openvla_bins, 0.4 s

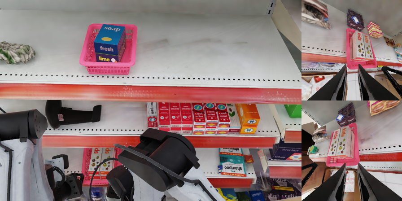R -104 255 963, -34 -10 93, 90 25 36, 28. L -238 249 954, 24 -15 96, 92 -29 -27, 27. Camera 956, 2 -69 -72

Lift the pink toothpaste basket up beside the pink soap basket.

127 126 134 132 129 129 72 128 127 134 130 128 127 73
